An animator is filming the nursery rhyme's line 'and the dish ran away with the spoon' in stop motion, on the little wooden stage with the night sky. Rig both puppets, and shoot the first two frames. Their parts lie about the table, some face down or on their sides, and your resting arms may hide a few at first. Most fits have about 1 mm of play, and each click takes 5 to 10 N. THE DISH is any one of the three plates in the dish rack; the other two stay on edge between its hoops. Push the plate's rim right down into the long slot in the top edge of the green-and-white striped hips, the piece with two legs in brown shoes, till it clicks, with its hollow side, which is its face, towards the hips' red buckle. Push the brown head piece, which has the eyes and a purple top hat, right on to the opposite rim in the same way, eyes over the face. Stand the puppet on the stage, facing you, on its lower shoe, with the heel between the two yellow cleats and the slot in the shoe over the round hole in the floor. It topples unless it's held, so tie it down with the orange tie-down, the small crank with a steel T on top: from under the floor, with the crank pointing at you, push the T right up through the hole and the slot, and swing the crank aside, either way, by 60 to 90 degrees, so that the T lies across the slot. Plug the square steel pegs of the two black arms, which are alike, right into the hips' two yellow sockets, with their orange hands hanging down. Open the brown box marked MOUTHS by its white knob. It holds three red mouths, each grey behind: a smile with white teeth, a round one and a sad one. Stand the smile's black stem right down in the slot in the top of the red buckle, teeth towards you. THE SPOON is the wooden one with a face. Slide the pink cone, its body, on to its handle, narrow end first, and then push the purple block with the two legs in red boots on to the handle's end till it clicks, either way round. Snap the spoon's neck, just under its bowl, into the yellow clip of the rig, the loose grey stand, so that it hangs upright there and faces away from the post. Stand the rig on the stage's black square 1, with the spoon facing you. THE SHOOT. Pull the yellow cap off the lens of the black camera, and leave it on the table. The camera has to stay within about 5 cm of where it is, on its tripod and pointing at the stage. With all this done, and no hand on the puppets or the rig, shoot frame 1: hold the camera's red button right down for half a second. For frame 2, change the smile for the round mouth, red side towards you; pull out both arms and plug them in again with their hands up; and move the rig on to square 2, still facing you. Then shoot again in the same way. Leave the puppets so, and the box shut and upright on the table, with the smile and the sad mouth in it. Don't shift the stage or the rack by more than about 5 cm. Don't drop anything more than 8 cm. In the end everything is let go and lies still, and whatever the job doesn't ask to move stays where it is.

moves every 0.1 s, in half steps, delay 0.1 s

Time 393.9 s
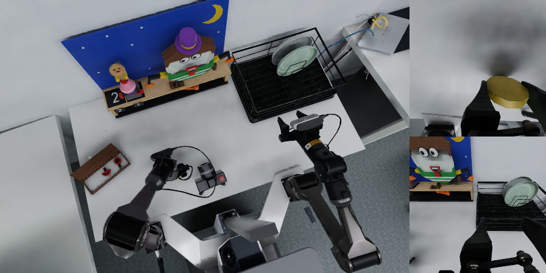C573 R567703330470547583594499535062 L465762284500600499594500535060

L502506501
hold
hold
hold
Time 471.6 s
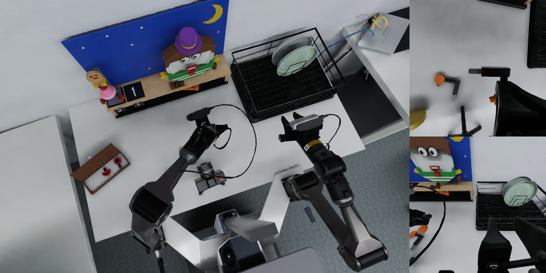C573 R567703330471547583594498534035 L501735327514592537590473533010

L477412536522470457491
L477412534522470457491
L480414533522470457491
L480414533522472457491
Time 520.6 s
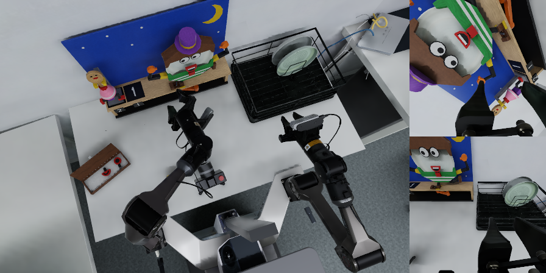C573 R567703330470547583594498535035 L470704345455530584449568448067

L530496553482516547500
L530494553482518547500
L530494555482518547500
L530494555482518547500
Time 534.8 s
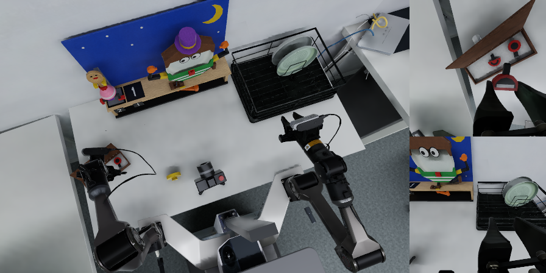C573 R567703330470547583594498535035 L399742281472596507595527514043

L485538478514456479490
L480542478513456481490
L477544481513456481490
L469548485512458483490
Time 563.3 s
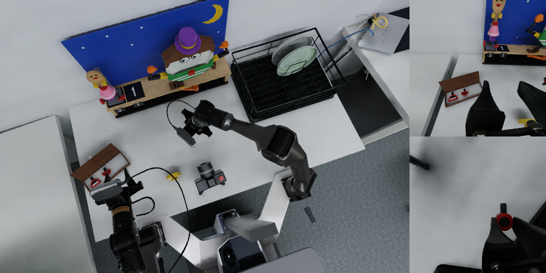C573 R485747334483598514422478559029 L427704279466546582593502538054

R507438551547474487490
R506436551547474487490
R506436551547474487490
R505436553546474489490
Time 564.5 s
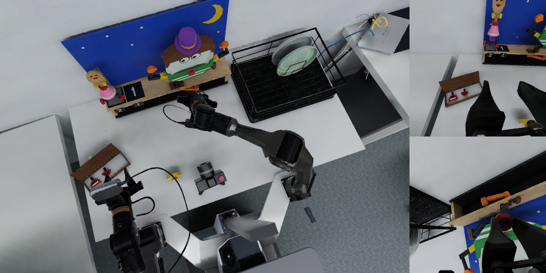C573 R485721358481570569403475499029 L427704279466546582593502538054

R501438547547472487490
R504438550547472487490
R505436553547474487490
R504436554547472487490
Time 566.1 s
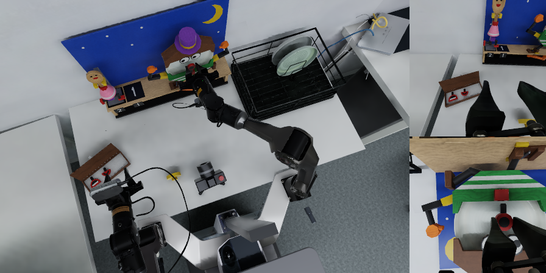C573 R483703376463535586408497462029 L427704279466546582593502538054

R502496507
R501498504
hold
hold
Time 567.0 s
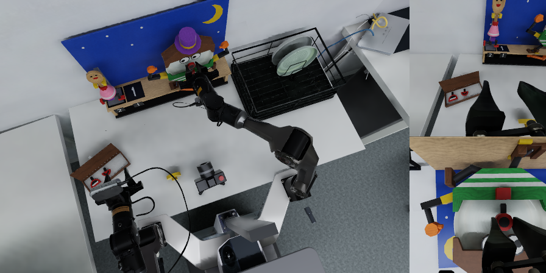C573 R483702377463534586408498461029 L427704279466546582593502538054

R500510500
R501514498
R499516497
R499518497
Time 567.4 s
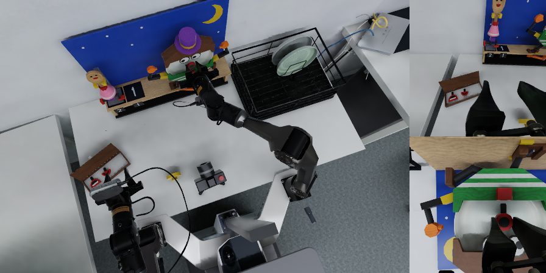C573 R483702377463535586408498461029 L427704279466546582593502538054

R501522498
R501520498
R501516496
R501514496
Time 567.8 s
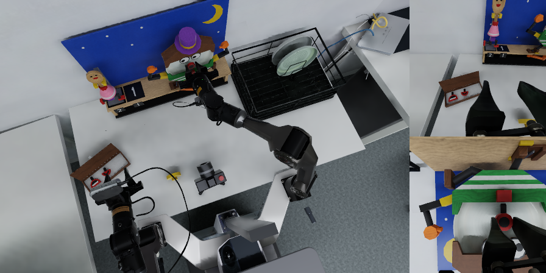C573 R482703378463535586408498461029 L427704279466546582593502538054

R503512497
R503512497
R501510498
R501504498
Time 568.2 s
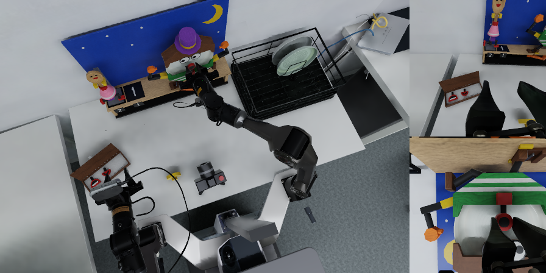C573 R483705377463535586408498461029 L427704279466546582593502538054

hold
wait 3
R500506500
R500512500
R500518500
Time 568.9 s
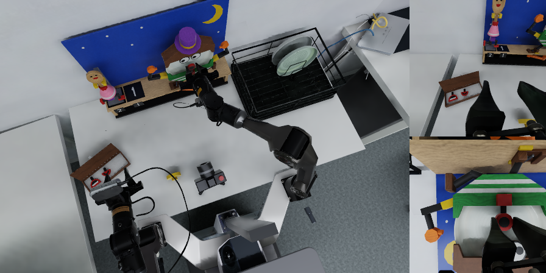C573 R483705377463535586408498461029 L427704279466546582593502538054

R500524500
R500522500
R500520500
R500508500
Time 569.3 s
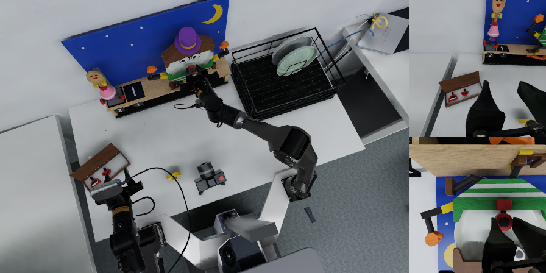C573 R483707377463535586408498461029 L427704279466546582593502538054

hold
hold
hold
R500500500500500500526 L473492510489490494482
R500498500500498500526 L446484521479482488482
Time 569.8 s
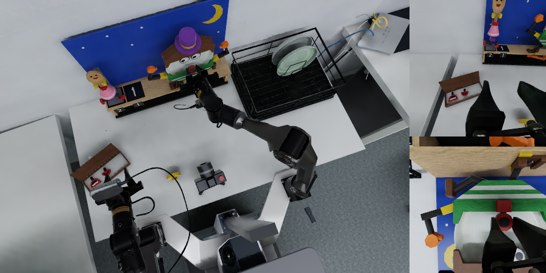C573 R483708377463535586408498461032 L426703279465546581592502539046

R500498500500498500522 L454488518481484489491
R509490480 L450502521476486485500
R520482462499502502500 L445512525472484482500
R520476460 L448514522474484483500
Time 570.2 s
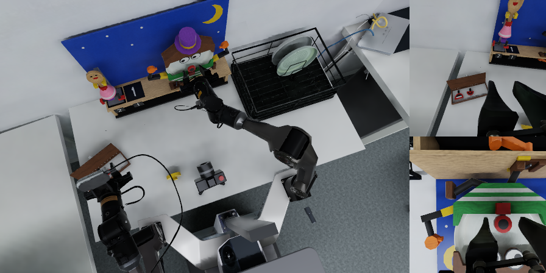C573 R484709375462537585408498460054 L416700283460557572588501548037

R526472462497506514500 L445522523474484483500
R533476467495510521500 L436530524474484483500
R536482470493514525500 L433534523474484483500
R536482477493514527500 L434542524474486483500
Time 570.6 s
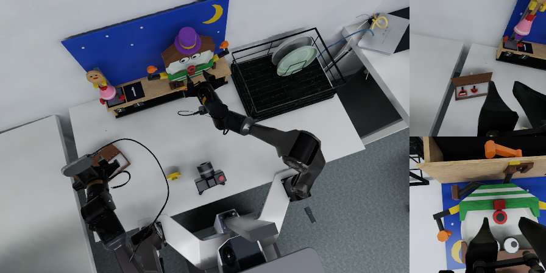C573 R488707369462537585407489464054 L406703289460569561583499556037

R534484482492514529500 L436552524472486482500
R533484484489516530500 L436554526474488483500
R523486489495512521500 L457542515479490486500
R525486490495512521500 L460548511481492489500
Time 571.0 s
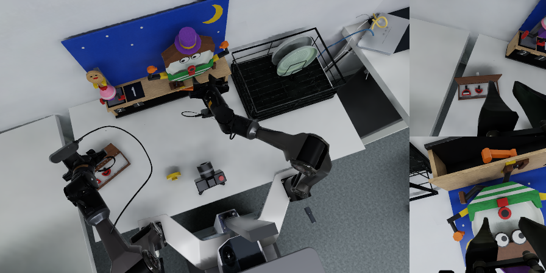C573 R493706367464536586408474471054 L396710294464579550579498561037

R527486488494512523500 L457556513481492487500
R532486486492514529500 L449568518477490486500
R525484490495512521500 L464552511483494488500
R525486490495512521500 L469554510483494488500
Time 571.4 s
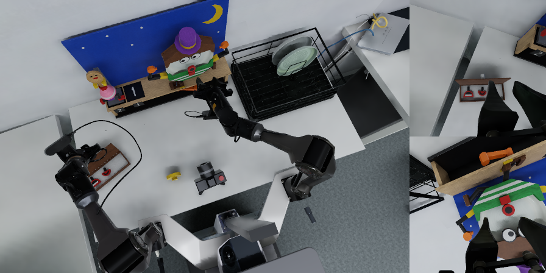C573 R496706365464536586410464477054 L389717298467584542577499564037

R525486488494512523500 L469562510483494488500
R531488485490514528500 L463576515481494487500
R523486489495512521500 L475560506484496490500
R525486490494512523500 L476560507486498491500
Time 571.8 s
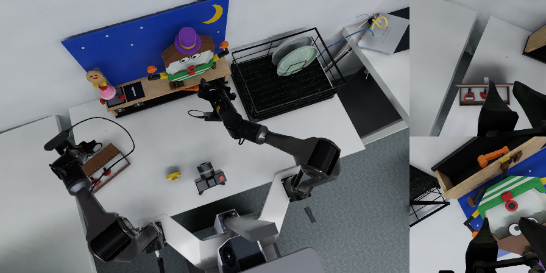C573 R500706363465536586414451486054 L384729301472590533575499566037

R530488487493514525500 L475564510486498491500
R532488486492514529500 L472572513486498491500
R538488483488518534500 L477582511484498490500
R543486481486520540500 L480586508486498491500
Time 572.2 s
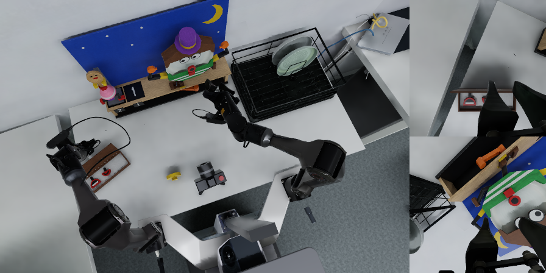C573 R504706361466536587419441493054 L381738303477593528574499567037

R548486479485522543500 L493570495489498494500
R550490477484524545500 L505554485492500497500
R548492477483524547500 L519528471494500498500
R548492477482524547500 L528510461
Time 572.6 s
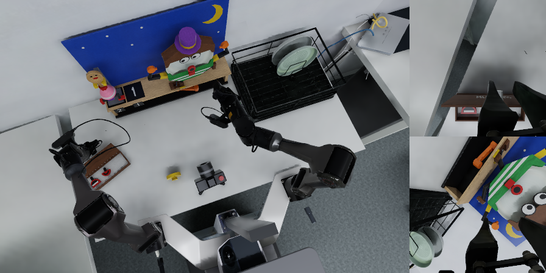C573 R511705358468536587434425506054 L380748303480595524574499567037

R545492480483522543500 L532498458
R542492483484520539500 L528490463
R535492485489518532500 L527496465
R525492490492512523500 L520500473
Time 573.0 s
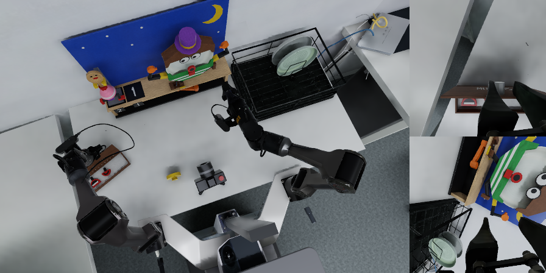C573 R517705355469537587453414520054 L384748299480595524574499568037

R522492493493512519500 L517504474
R520492492494510517500 L517506476
R520494490494510517500 L517506474
R522494491494510517500 L520506473
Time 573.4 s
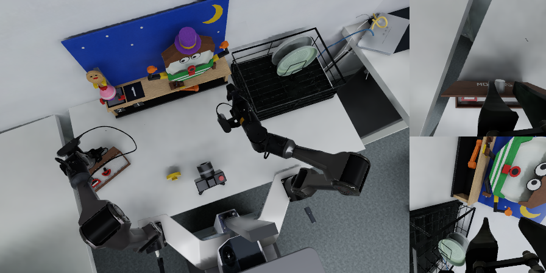C573 R520705354470538588462411525054 L386747296479595524574499568037

R522494491493512519500 L520506473
R520494492494510517500 L517506476
R515494495496508511500 L513506481
R510494497497506508500 L507504486
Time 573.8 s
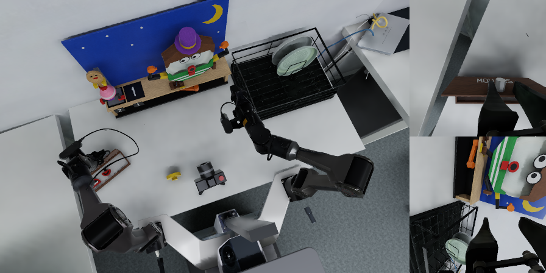C573 R522705352470538588470409529054 L388747294480595524574499568037

R507494498501504504500 L507504487
R506492500 L507504487
R506492500 L507504487
R504492499 L506504489
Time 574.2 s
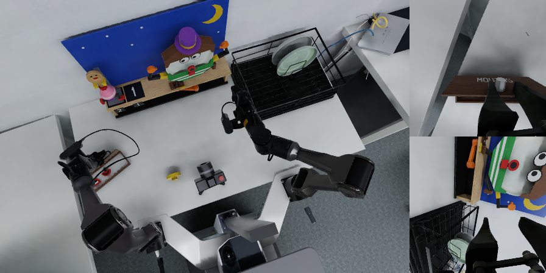C573 R523705352471538588472409530054 L388748294480595523574499568037

R503494499 L503504492
L502504494
L501502496
L503502497
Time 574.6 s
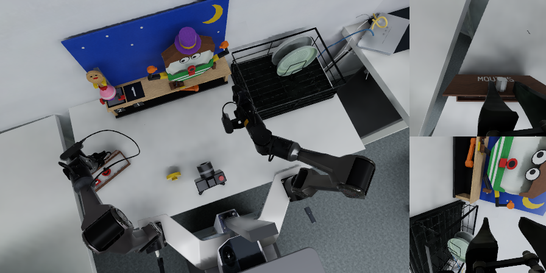C573 R523704352471537588472409530054 L388748293480595522574500567037

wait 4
R515500495493506514500 L511506487
R528500487488512528500 L521510476
R541502480482518538500 L528518469
R544506477481520542500 L524520473
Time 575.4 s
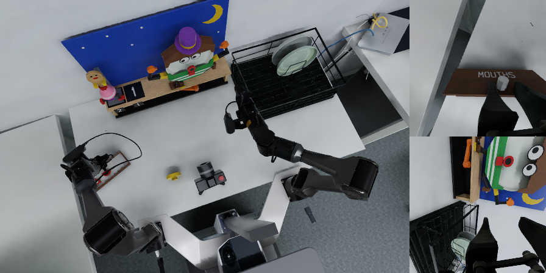C573 R526703350471537588485407534054 L392750288482596520574500567037

R546508478481522542500 L521526478
R546508478481522542500 L517530481
R545508480481520542500 L513536486
R544506477478520543500 L510538491
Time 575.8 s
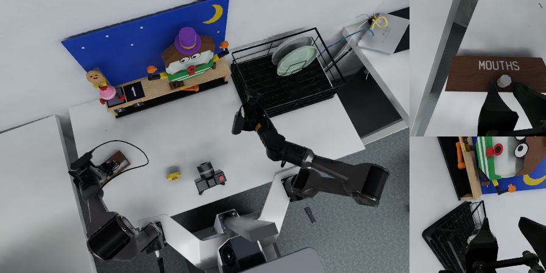C573 R533703347472539588508410542054 L396754284482596520574500568037

R544506477478520543500 L506542496
R544508477479520541500 L503544499
R545508480481520542500 L499532504
R547508480481522542500 L497518508
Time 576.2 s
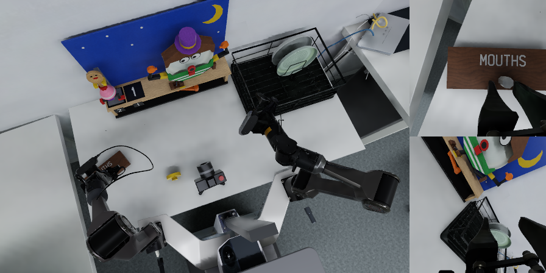C573 R541703343472541587537421549054 L398762281481596521574500568037

R547508480481522542500 L495506509
R547508480479522541500 L495502509
R547508480479522541500 L495502509
R547506480479522541500 L495502509
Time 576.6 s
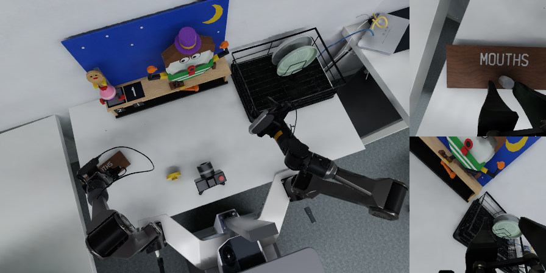C573 R547703340472542586557436550054 L398762281480596521574500568037

R547508480481522542500 L495502507
R547508480481520542500 L498502506
R547508480480520540500 L499502504
R543506479479518541500
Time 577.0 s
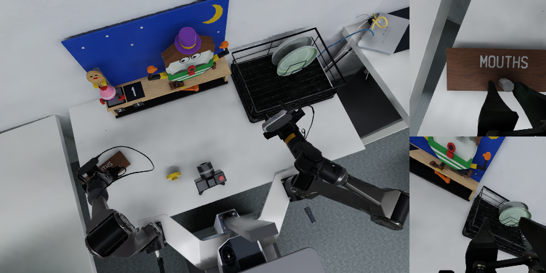C573 R556703337473544586577457547054 L398762282479595522574500567037

R536506477482516538500
R529508478484512533500
R520508484486510527500
R517506489490508522500
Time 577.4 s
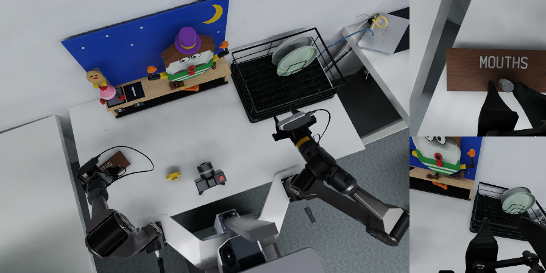C573 R564703333473547584590480540054 L398762282479595522574500567037

R510504491492504518500
R507502492495502515500
R503500492496500511500
R501494496500500513500
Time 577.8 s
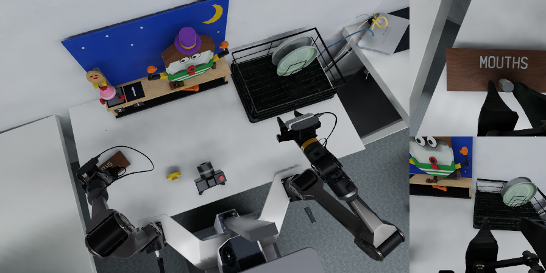C573 R567705330473550582593493536054 L398762282479595522574500567037

R504488499504502514500
R503484503506502513500
R499486504506500508500
R496490505505498504500
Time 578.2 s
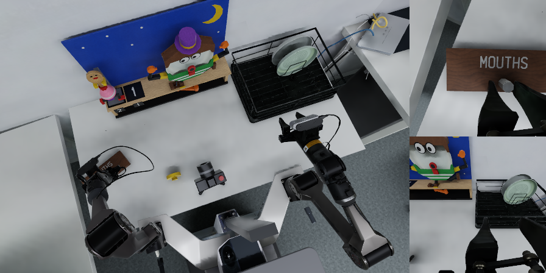C573 R568704330472549583594498533054 L398762282479595522574500568037

R496492505
R498492506
R498492506
R498494506
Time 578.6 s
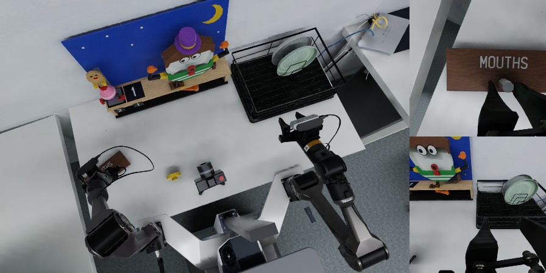C573 R567703330471548583594499534054 L398762282479595522574500568037

R499496504
hold
hold
hold
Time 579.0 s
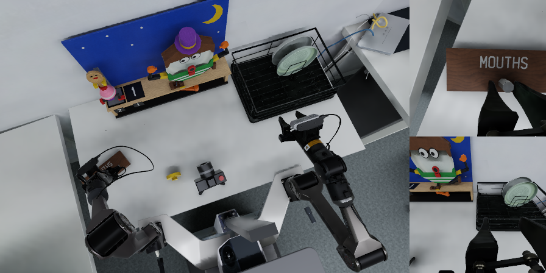C573 R567703330470546583594499534054 L398762282479595522574500568037

hold
hold
hold
R472490496487492506460 L503474499
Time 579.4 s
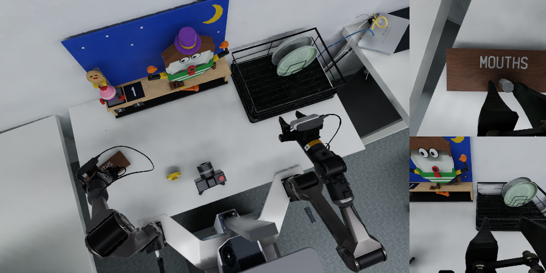C573 R567703330470546583594498534054 L398762282479595522574500568037

R444480491476486515460 L506446500504502501500
R450482491478488514460 L507450498
R448484486476488513479 L516434497510506508500
R448490484473488510500 L527424497517510512500
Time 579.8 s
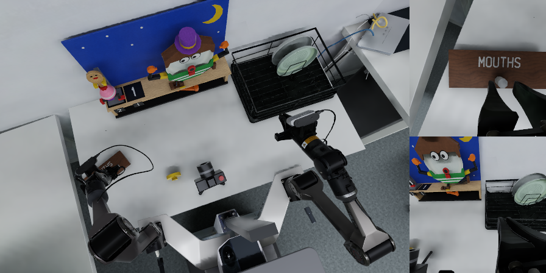C573 R560700329461552576591509540000 L398757282479595525574499567037

R447490481474488508500 L532420492519510513500
R440492477472488507500 L543420492520514515500
R436494471470486508500 L548422489524514517500
R443496474471488505500 L546430489522514516500
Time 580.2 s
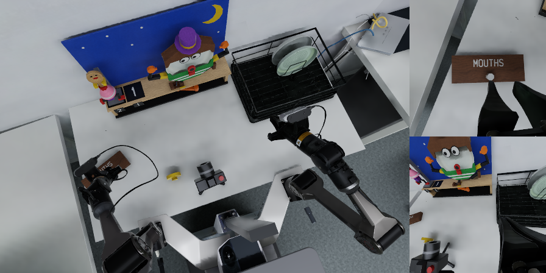C573 R551699326454560566587519545000 L402745282473589536577498563037

R441500469471488503500 L546428489524516517500
R434506460467486503500 L550424490526516517500
R440506460470488502500 L546430491524516517500
R442510454468488500500 L548430491524516515500
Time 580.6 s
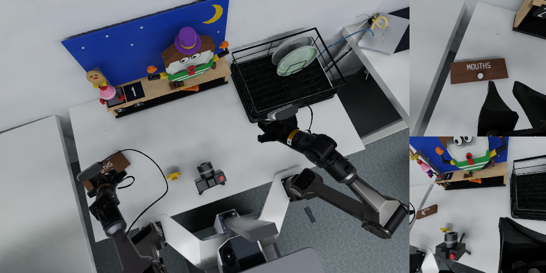C573 R541699321447568552583528548000 L408734281467580551582498557037

R438514447469488498500 L548430489524516517500
R442516448469488498500 L548432491522516516500
R444522442470490496500 L548434491522514516500
R447524439471490492500 L548434489524514517500
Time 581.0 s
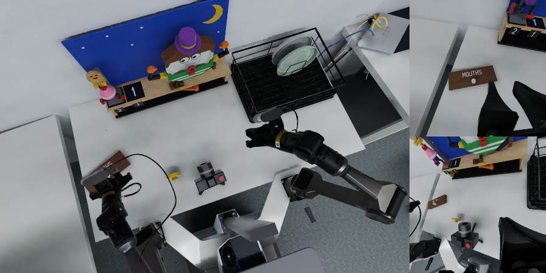C573 R531702314445575536580536548000 L415723281465569564587498550037

R446528430469490491500 L547432487524514517500
R450532430472490490500 L545432486524514517500
R456534427472490488500 L543432485524514517500
R458538426473492486500 L543428485526514517500
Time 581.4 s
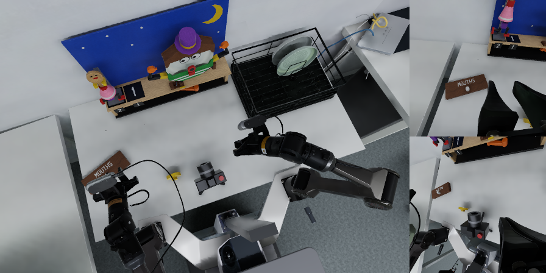C573 R522708304447582521579539547000 L422712281465555576591499542037

R474522448482494490500 L530446487517508512500
R479526446482496490500 L514466490510504508500
R479532438483494488500 L505484491504500506500
R477540426480494485500 L501490490
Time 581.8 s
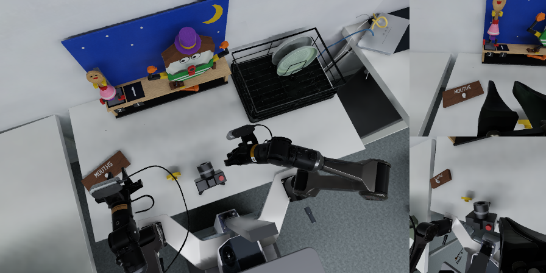C573 R516713293452587509580539546000 L426705280467547582593501537037

R485530446485496488500 L501490492
R490530450488496487500 L501490492
R493532449489496488500 L500494494
R493536449489496488500 L501496496
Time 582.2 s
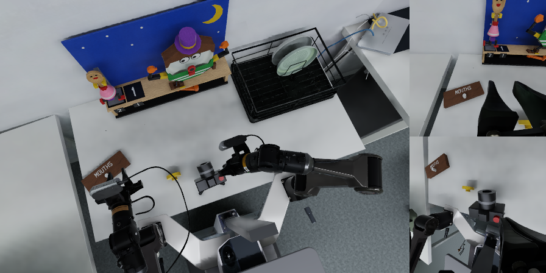C573 R514719285457590501581538545000 L426704279466545582593502538037

R495536454489496488500
R496532463491498488500
R499528472494498492500
R501526479496498494500
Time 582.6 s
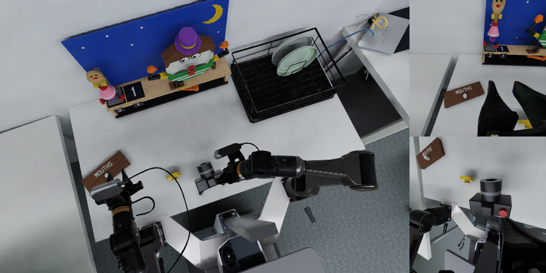C573 R513723279462592496582536544000 L427704279466545582593502538037

R501524485
R501524485498500495500
R500522487498500495500
R502522488498500495500
